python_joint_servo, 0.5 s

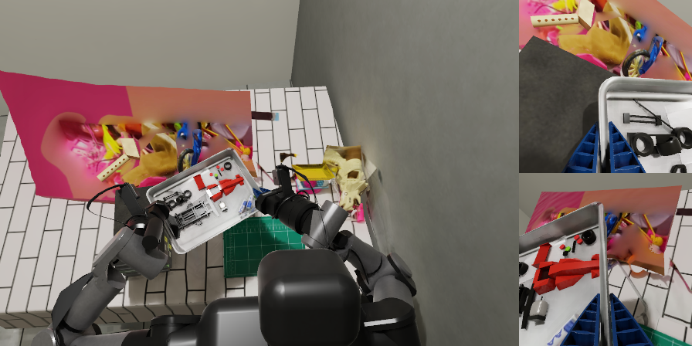R joints -36 -26 28 -133 154 -80 136, 417 35 305, 63 56 -54, 42 -83 -37, 10. L joints -3 67 13 -145 45 88 15, 384 341 301, 68 14 -72, 44 -86 25, 9. Camera 8 44 1285, 43 -2 -90, -5 -100 0
right.servo_j([-0.629, -0.450, 0.484, -2.314, 2.691, -1.400, 2.368])
right.gripper.move(0.010)
left.servo_j([-0.055, 1.169, 0.221, -2.529, 0.792, 1.536, 0.262])
left.gripper.move(0.009)

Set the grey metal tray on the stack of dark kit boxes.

right.servo_j([-0.708, -0.416, 0.546, -2.240, 2.690, -1.388, 2.381])
right.gripper.move(0.000)
left.servo_j([0.084, 1.165, 0.371, -2.531, 0.825, 1.499, 0.295])
left.gripper.move(0.000)
